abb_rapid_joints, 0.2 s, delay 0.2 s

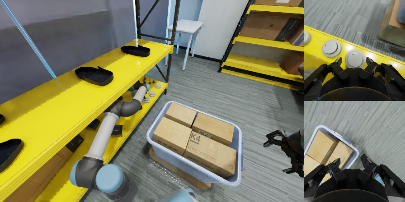R joints -216 -108 96 -78 -89 18, 363 -341 12, 1 1 -100, -81 -59 -1, 85. L joints -161 -9 22 -105 -118 87, 850 571 -465, 18 -43 -88, -92 -38 0, 85. Camera -18 5 487, 62 34 -71, 49 -87 1
T_ROB_R: MoveAbsJ [-216.1,-108.4,95.9,-77.7,-89.2,18.2], vmax, fine, tool0;
T_ROB_R: g_MoveTo 85.0;
T_ROB_L: MoveAbsJ [-160.5,-9.0,21.8,-104.5,-118.0,86.7], vmax, fine, tool0;
T_ROB_L: g_MoveTo 84.8;

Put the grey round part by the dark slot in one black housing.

T_ROB_L: MoveAbsJ [-161.2,-6.9,22.5,-107.2,-118.0,86.2], vmax, fine, tool0;
T_ROB_L: g_MoveTo 84.9;
